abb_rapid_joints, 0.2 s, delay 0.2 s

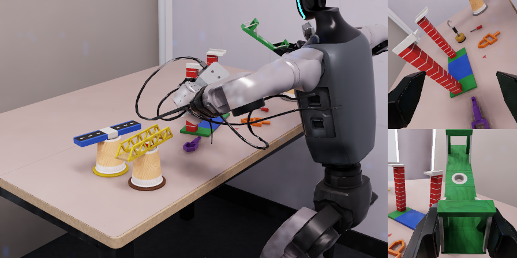R joints -1 -84 32 12 100 -53 56, 269 -263 188, 75 65 16, 63 -76 12, 36. L joints -16 94 -32 -4 -46 -48 -39, 239 123 147, 30 -92 -24, -82 -12 -56, 81. Camera -489 1169 564, 55 -75 -37, -80 -60 1
T_ROB_R: MoveAbsJ [-1.2,-84.2,31.7,12.0,100.1,-53.0,56.1], vmax, fine, tool0;
T_ROB_R: g_MoveTo 35.9;
T_ROB_L: MoveAbsJ [-16.0,93.5,-31.9,-3.7,-46.0,-47.9,-38.7], vmax, fine, tool0;
T_ROB_L: g_MoveTo 81.1;

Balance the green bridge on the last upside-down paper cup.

T_ROB_R: MoveAbsJ [35.6,-88.3,-8.5,6.2,112.3,-29.0,50.4], vmax, fine, tool0;
T_ROB_R: g_MoveTo 24.3;
T_ROB_L: MoveAbsJ [-15.9,93.6,-31.9,-3.7,-46.0,-48.0,-38.7], vmax, fine, tool0;
T_ROB_L: g_MoveTo 81.8;
